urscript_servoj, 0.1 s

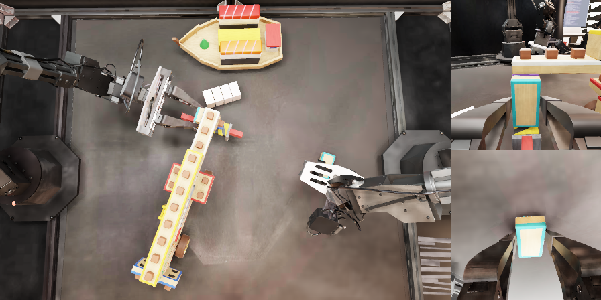R joints 12 1 47 -18 51 -46, 3 -228 17, 24 -8 -97, 34 94 1, 30. L joints 47 25 47 69 -80 -15, 126 78 94, -34 -94 -1, -94 34 -1, 30. Camera -29 15 697, 13 0 -99, -1 -100 0
servoj([0.2125, 0.0159, 0.8135, -0.3074, 0.8952, -0.8103]) # right
rq_move(123) # right
servoj([0.8156, 0.4357, 0.8274, 1.2082, -1.4046, -0.2575]) # left
rq_move(123) # left

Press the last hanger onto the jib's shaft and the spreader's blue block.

servoj([0.2093, 0.0153, 0.8150, -0.3047, 0.9015, -0.8174]) # right
rq_move(255) # right
rq_move(255) # left
